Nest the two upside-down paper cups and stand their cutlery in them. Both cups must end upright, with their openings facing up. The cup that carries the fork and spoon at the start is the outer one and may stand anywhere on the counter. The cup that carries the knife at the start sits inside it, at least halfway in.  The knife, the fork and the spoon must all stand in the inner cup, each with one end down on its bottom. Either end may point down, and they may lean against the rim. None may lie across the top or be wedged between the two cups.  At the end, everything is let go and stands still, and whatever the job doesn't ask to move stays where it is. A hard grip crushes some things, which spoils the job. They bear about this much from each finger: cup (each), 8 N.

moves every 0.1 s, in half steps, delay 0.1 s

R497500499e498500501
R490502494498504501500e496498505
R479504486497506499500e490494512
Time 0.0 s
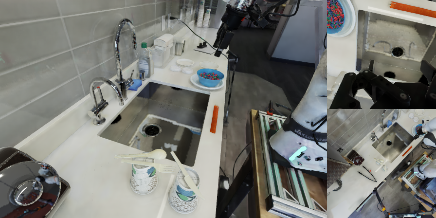C537 R558555421481597515484512402089e660462339

R465506475496512500500e485490519
R449508466493516499500e475486526
R435510457491522500500e465482532
R424512449490526498500e454480537
R414512441488530499500e444476540
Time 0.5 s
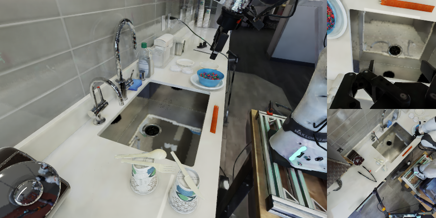C537 R550557413482598513475508404089e658461343

R405516432488532499500e435476540
R399518421487534497500e426476540
R397522409487536497500e419476539
R395526396487538496500e414478535
R397528387487540496500e410480530
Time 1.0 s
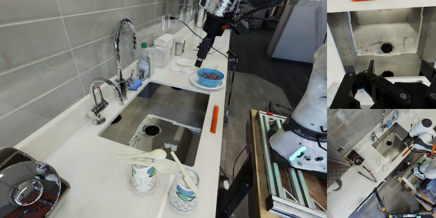C537 R535561396485599508456501410089e649458349

R401532378488542495500e406482523
R407534368488542495500e404486518
R415536360489542492500e404488511
R423538353489542492500e403492505
R432540350489542492500e406494496
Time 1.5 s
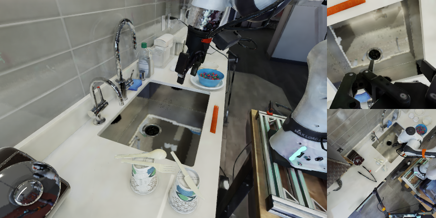C537 R520568369491599504436497424089e636455352

R441540350492540493500e410498490
R452542354494538492500e414500486
R461540358494536492500e419502483
R470538363494536492500e426504479
R477536372495534494500e434506476
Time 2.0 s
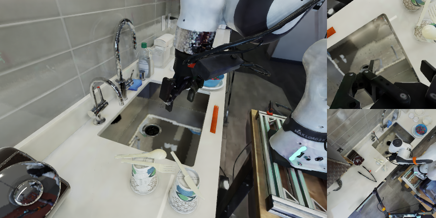C537 R514575341496600502420498440089e623455351

R484532385496530493500e440506475
R487528399497526495500e448508477
R488524416497522495500e456506480
R489518434496518497500e464506482
R491512455496514497500e473504487
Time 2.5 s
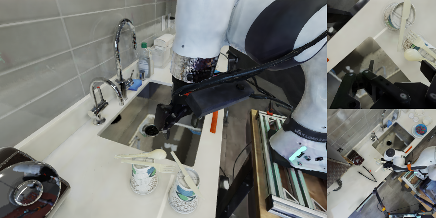C537 R514581322500600501413500451089e616456348

R489506474497510499500e482504491
R488500486497508499500
R488498490
R488498490
R491498491
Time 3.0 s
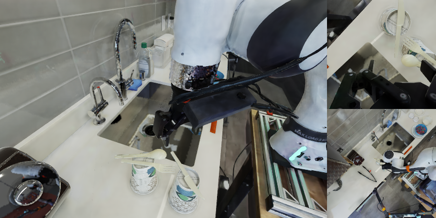C537 R514582320500600501411501454089e614456346

R491498491
R492500493
R494500496
hold
hold
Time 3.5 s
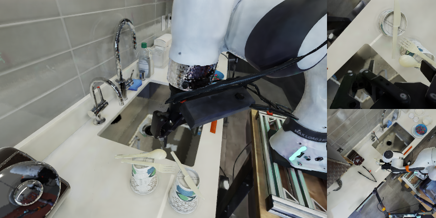C537 R513582319500600500410500455089e613456346

hold
hold
hold
hold
hold
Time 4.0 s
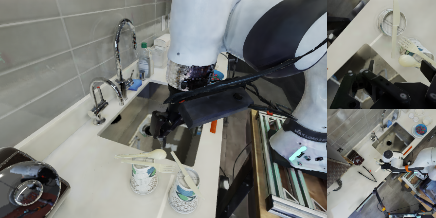C537 R513582319500600500410500456089e612456346

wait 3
R503512501500500500460
R502526499500500500460
R500548500500500500460
R497566499500502500460
R496578497501502502460
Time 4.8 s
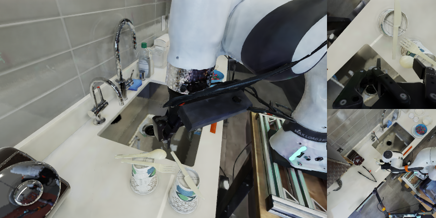C537 R513585319501600500410501456055e610457345

R496584497501502502469
R497572499499502503480
R497560499499500503489
R498546501
R499536498
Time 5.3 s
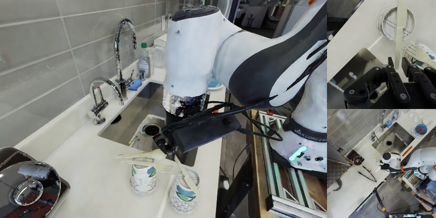C537 R513598319502600500410502456024e602459343

R499522498
R500510500
R500504500500500504476
R498500501500500504476
R498500501500500504479
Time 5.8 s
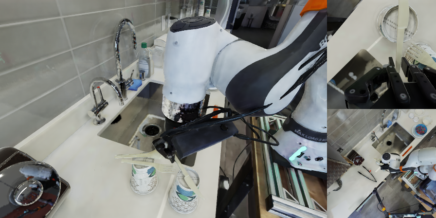C537 R513600319502600501410502456011e600460342

R498500501500500504489
R498500501500500504491
R498500501500500504491
R500502500499500503491
R503502501
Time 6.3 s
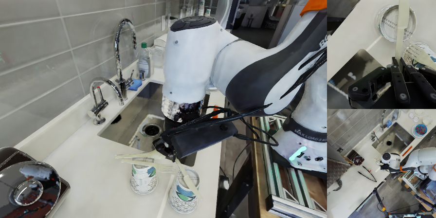C537 R512599319501600500410501456009e600460342

R505502502
R505502502
R505502502
R505490502
R505480502
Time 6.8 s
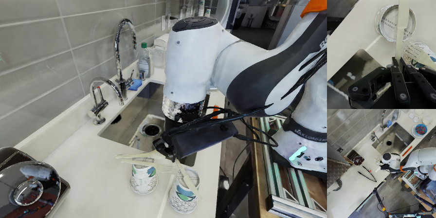C537 R512600319500600500410500456009e601460342

R504462503
R503442501
R505448502
R505460502
R505476502
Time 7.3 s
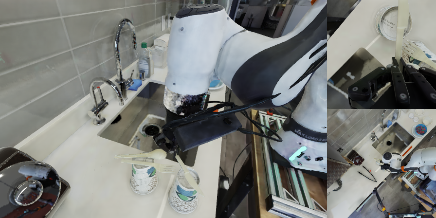C537 R512594319499600499410499456009e604459343

R505488502
R506494504
R504494503
R500494500
R496494500
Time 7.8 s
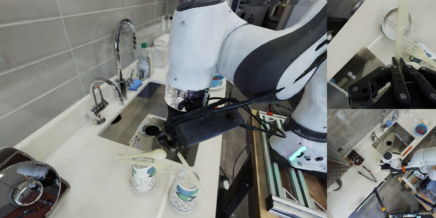C537 R513593319501600500410501456009e606458344

R496496500
R495498498
R496500500
hold
hold
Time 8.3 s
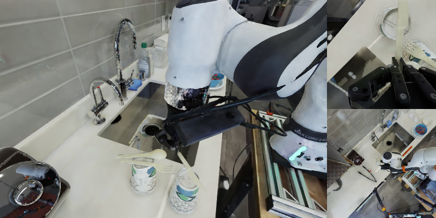C537 R513592319501600500410501456009e606458344

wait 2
R471496508500512500491
R442490518500522500491
R437490521500524500491
R422494527500528500491
R414498526500530500491
R409498524499532498491
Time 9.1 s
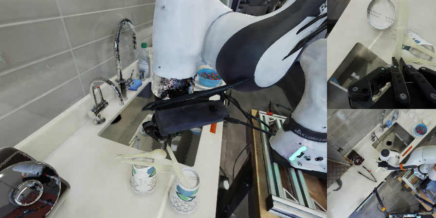C537 R503589323500600500405500469009e601460344

R403500525499532498491
R398504525499534498491
R397506523499534498491
R396514522498534496491
R396520520496534497491
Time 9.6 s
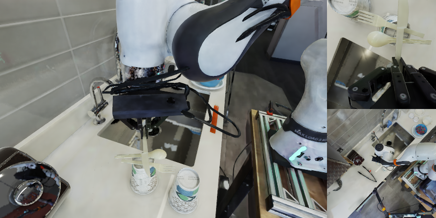C537 R486587329500600502401500489009e591464343

R396524517496534497491
R397534519495534498491
R398542521496534500491
R403548521496534500491
R413562522497534499491
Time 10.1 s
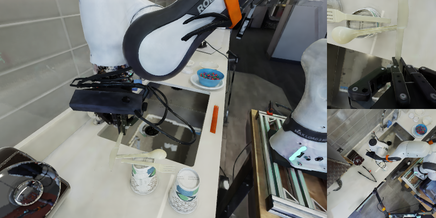C537 R470591335500600501400500509009e578473341

R421572525496536497491
R429576523496534500491
R443586525496534500491
R457592526496534500491
R465594524496534502491
